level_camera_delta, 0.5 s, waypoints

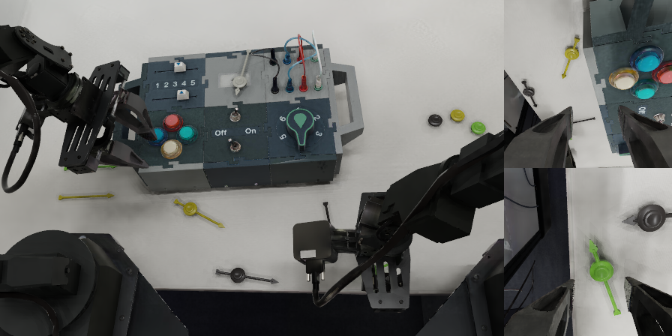R 119 668 162, 0 100 -2, 2 2 100, 40. L -198 560 308, 40 91 -7, 18 0 98, 39. Camera 706, -8 90 44, 100 8 0

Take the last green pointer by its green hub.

R501522500500502500501 L500500500500500500501
